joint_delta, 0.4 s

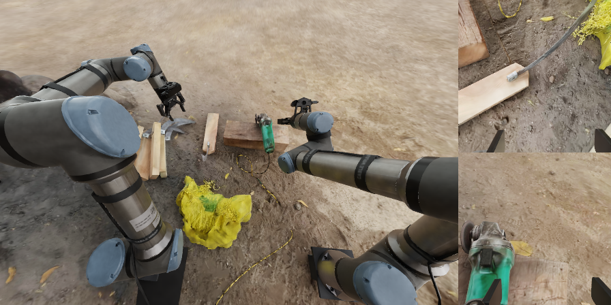R joints -59 -113 -119 1 72 17, 670 -250 274, 68 4 -73, 9 -100 3, 88. L joints -76 -120 -74 -93 79 132, 635 350 309, -24 -26 -93, -88 47 10, 88. Camera 86 24 900, 50 5 -87, 7 -100 -2

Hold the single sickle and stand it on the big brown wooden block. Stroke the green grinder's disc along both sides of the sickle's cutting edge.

R585394501631447555500 L409301669444562736500
